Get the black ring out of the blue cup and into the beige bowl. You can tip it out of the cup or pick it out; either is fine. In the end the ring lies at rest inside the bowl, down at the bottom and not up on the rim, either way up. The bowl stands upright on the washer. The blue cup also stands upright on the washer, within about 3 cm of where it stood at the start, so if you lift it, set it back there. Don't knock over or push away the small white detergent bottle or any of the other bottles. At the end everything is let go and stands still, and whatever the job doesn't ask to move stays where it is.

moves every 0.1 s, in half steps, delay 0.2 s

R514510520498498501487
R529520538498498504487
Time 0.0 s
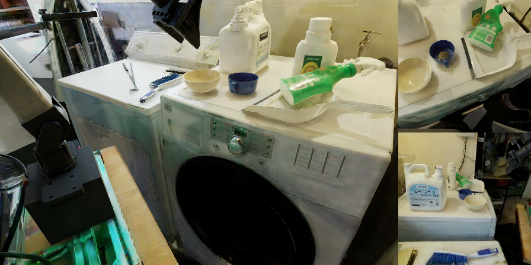C533 R489528392563567539552501414074

R546530558495496506500
R555540567494496509500
R551538562494496509500
R550536560494496509500
R549534563493496507500
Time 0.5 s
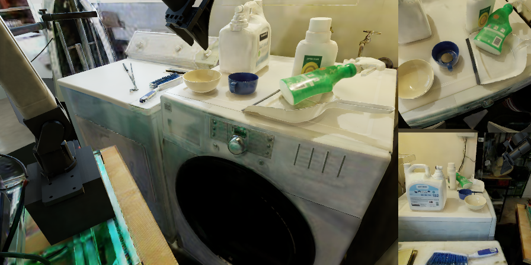C533 R496532400560570539555500416061

R550536567493496507500
R549542566491496511500
R548546564489496513500
R544548559490496514500
R538556557487496516500
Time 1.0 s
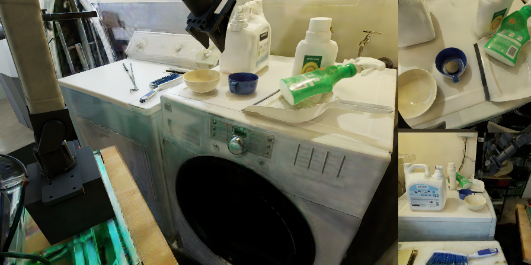C533 R507536414556573540558500419061

R534560555486496518500
R532562556485494520500
R530568552485494520500
R526574548485494520500
R519576541485494520500
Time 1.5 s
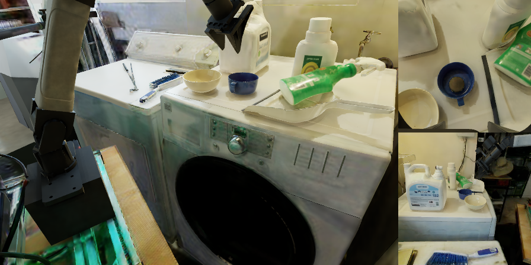C533 R519541428552576539561499421061

R503568525484496519500
R496566518486496518500
R492562513488498514500
R498560514489498513500
R499562513491498511500
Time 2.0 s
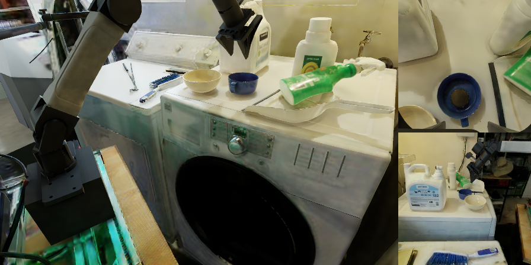C533 R526548437548579538563499422061

R498560511491500511500
R493558507491500511500
R493552507491500511500
R493548507493498510500
R495550506493500510500
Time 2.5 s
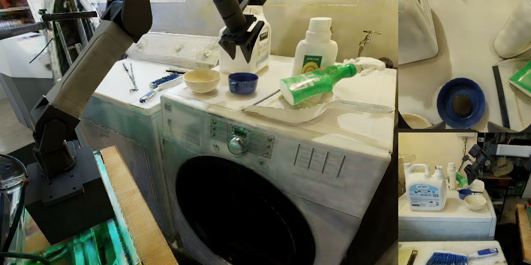C533 R528553440547580538563499422061

R492552503491500511500
R490550500491500511500
R486546498491500511500
R483544493491500511500
R484542494491500511500
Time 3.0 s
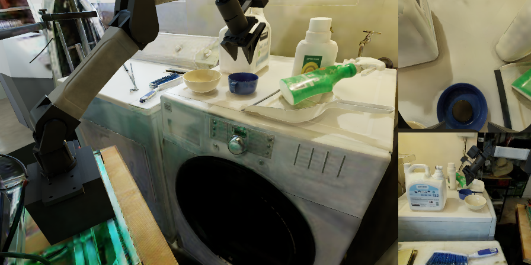C533 R530554442547579538563499423061

R484542494491500511500
R484542494491500511500
R485538496493500510500
R490528497493500507500
R493516497
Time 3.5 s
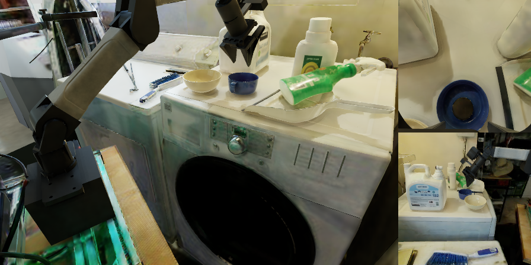C533 R529556442545581537564499423061

R499504498
R502494499
R506490501
R506490501
R506490501
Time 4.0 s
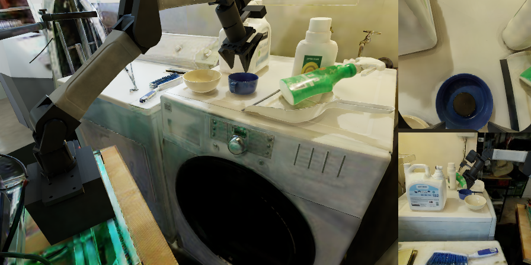C533 R527561442542584534564499423061

R503496500
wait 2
R505514504
R509528509
R513546515
R517564520
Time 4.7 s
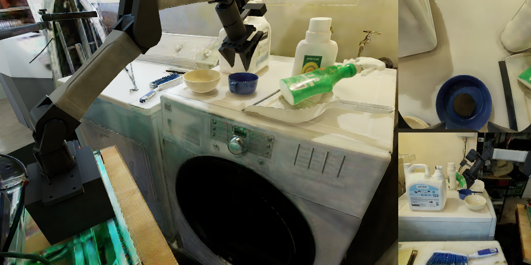C533 R528559442543583534564499423061

R517572520
R514570520
R512548516
R513524518
R504504509503500498500
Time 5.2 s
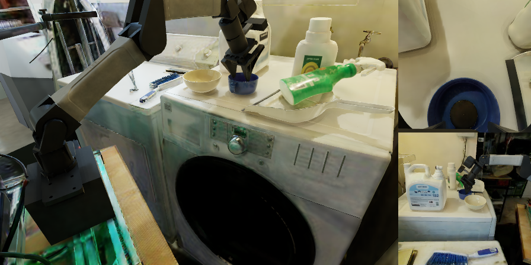C533 R530571444541585533563499423061

R494500499501500502500
R485502486496500505500
R478500476494500509500
R472490464492500513500
R464490452487500516500
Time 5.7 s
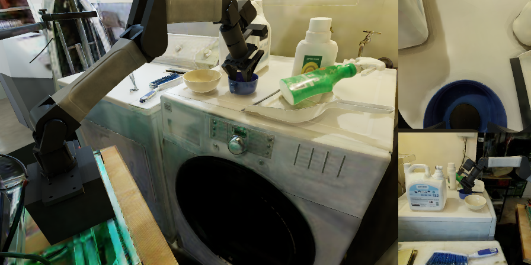C533 R530574444541585532563499423061

R454490442483498522500
R453490433481498525500
R456490431483498524500
R458488430482498523500
R466486445487498516500
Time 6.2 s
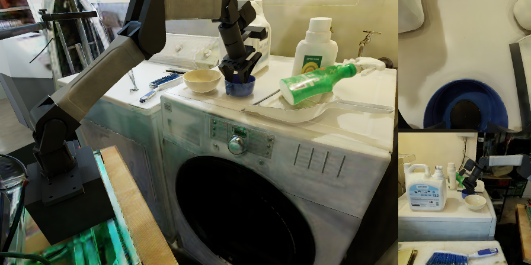C533 R525574439535590527563499422061

R470484455489496515500
R472482461492496513500
R479480466493496510500
R482478471496496508500
R491474480498496504500
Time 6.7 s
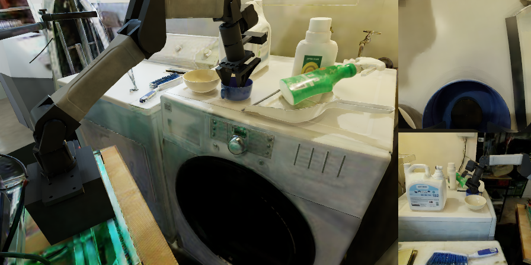C533 R521575431527594520562499422060

R496472488501496502500
R501470494504498499500
R507466500505498497500
R512464506508498494500
R516464508510498493500
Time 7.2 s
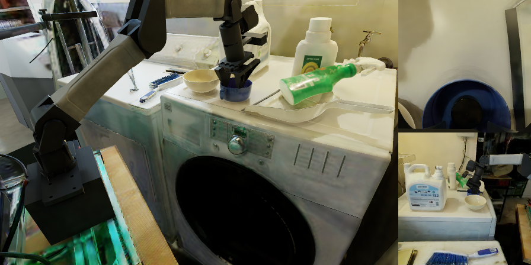C533 R520575430525595518562499422060

R511480505507498495500
R507486503
R507486503
R507486503
R507486503
R507486503
R507486503
R507486503
R507488503
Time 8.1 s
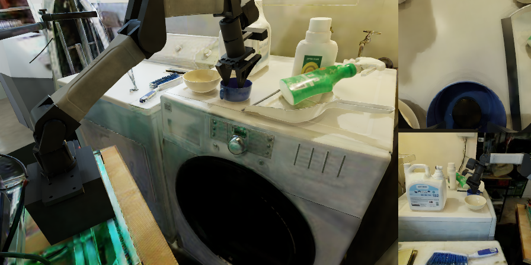C533 R521572431527594520562499422060

R504488502
R501492502
R498492501
R497494500
R496494498
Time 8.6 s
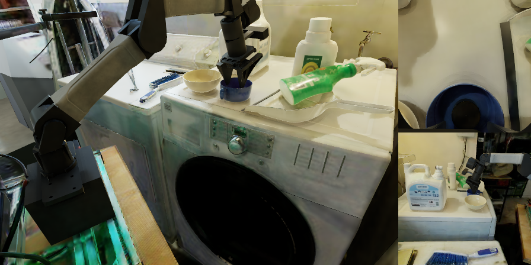C533 R522571431527594522563500422060

R496494498
R497496500
hold
hold
hold
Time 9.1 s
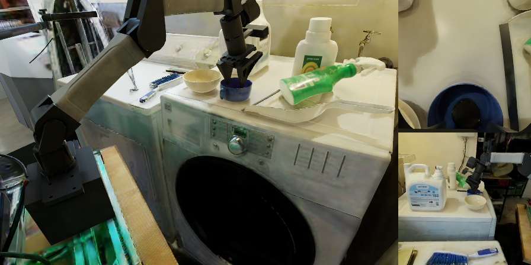C533 R522570431528593522563500422060

R500514500497492502500
R501524502495484503500
R501528502495484503500
R500548503495484506500
R493570497491488511500
R493576497491488511500
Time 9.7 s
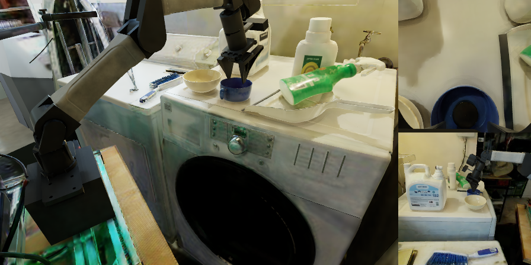C533 R524566432530592525567499426060

R495574496491490511500
R496570498493494510500
R497570500491496509500
R499568498493498507496
R500566500493498507500
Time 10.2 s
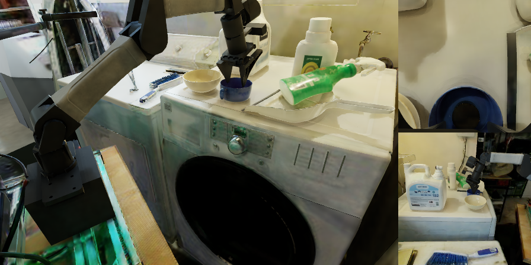C533 R523570432527593525571499430060

R500562500495500506500
R498554501495500506500
R500552500495500506500
R499546498495500506500
R499546498495500506500
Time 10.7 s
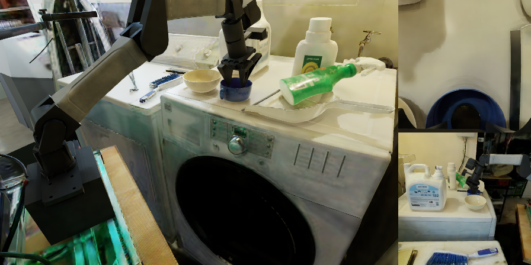C533 R523572432526593525572498430056

R497546500495500506500
R497542500496500505500
R499528498
R502510499
hold
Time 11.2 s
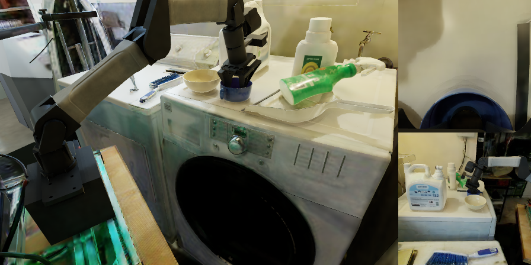C533 R523578432524595523572499430056

hold
hold
R497498500
R497494500
R497494500
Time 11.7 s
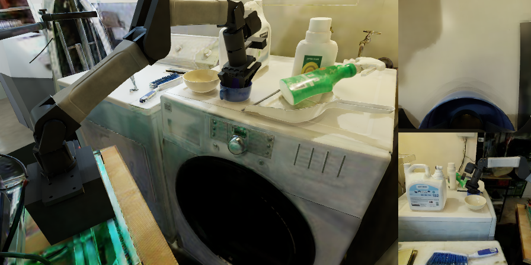C533 R523579432524594523572499430056

R499494498
R499494498
R497494500
R497494500
R497496500500500500483
R499496498500500500483
R500494500500500500492
R500494500500500500493
R500494500500500500493
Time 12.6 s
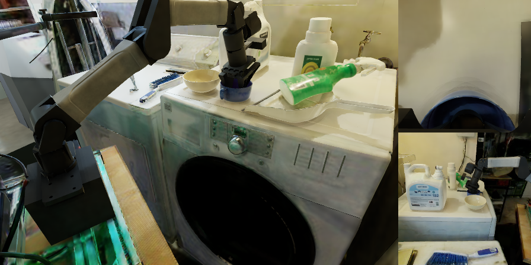C533 R523579432523594523572499430047

R502494499500500500493
R506486505505500497490
R512480514508500494490
R517480520510500490490
R521474527514500488504
R527474538516500484500
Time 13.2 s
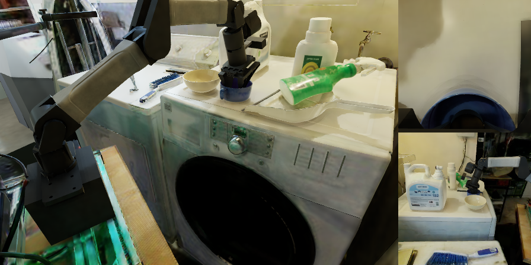C533 R523579432523595523572499430046

R531474544519500482500
R535474553522502479490
R538476564525500477490
R537478569525500477490
R536480572525500477504
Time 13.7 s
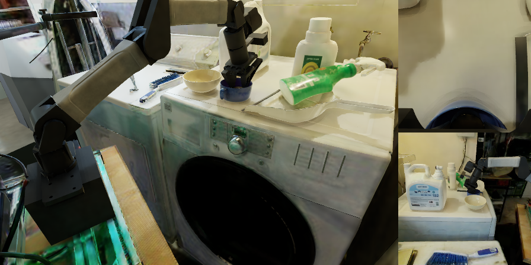C533 R527578436529591528572499430046

R538478571527502479500
R539482568527502479500
R534488559523502481490
R530498550518502485490
R522504538515502490490
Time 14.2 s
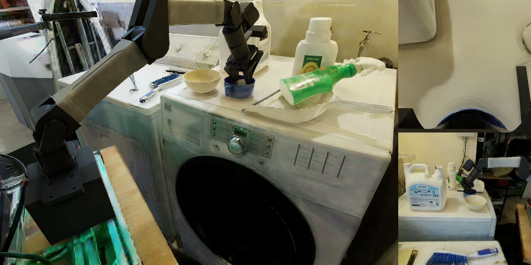C533 R532575445539584538572498431046

R514508530511502495504
R507494517508502497500
R501480509506502498500
R496448501506500498490
R491418491506500498490
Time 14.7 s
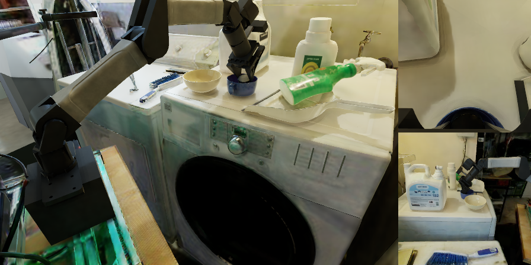C533 R535572449544579543572498430046

R470384485504500499490
R449358480502500499504
R425388487496498505500
R410426498491498509500
R400472507484498516490
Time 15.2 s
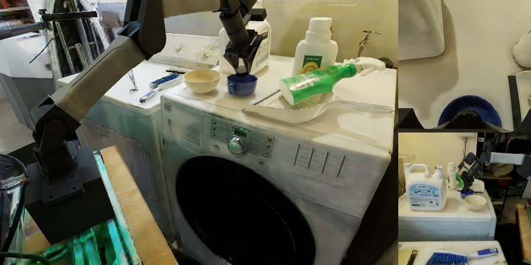C533 R530561446542580542572499431046

R419508503484500519490
R422530497481502521490
R425538494478504521504
R423540491475506520500
R435532492480506517500
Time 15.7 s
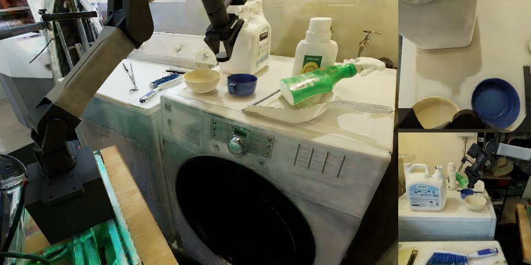C533 R514552450534585540576500435046

R438528500485504513490
R450526501488504511490
R458524496489506508490
R467506499493506505504
R473496500496506501500
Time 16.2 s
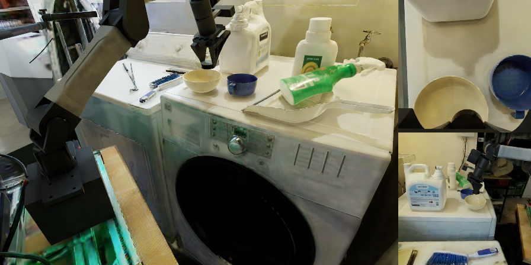C533 R501558449525592529576500435046

R478488503
R480486502499504498490
R482486503
R486488505502504499504
R485490503
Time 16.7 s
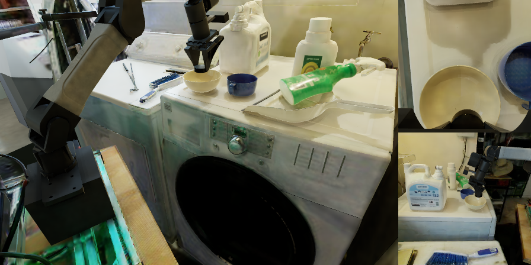C533 R495561449522594525576500435046

R491488504
R493488505502504496490
R500484507504504495490
R503484508504504495490
R505484507504504495504
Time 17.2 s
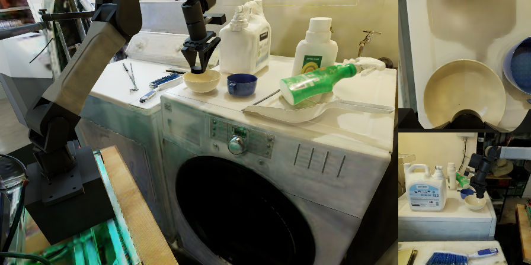C533 R493562448520595523576500434046

R505484507504504495500
R505484507504504495500
R503486508505502497490
R502488506
R502490503503500498504
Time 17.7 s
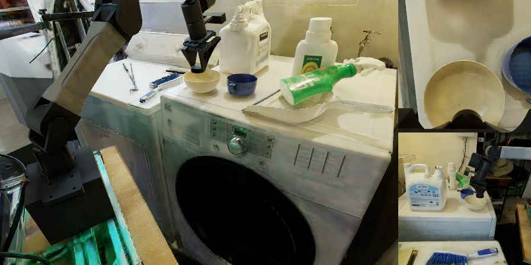C533 R493561449521595523574499433046

R502494503
R502498503
R501502502500500500490
R501504502
R500504500
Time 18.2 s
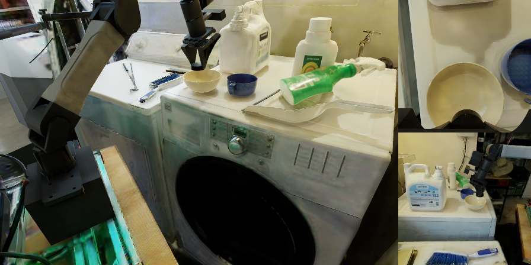C533 R493559449523594525574500433046

R500506500498500501504
R499508498
R499508498
R498510497497500502490
R497514495
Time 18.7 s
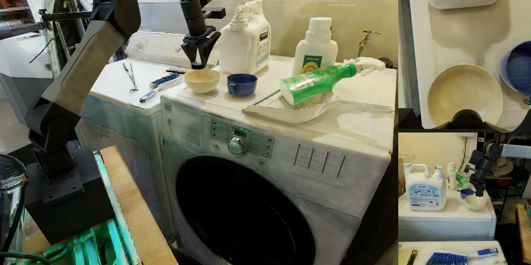C533 R493558450524594526574500433046

R495516493
R497516495497500502504
R497514495
R498514497
R500506500500500500490
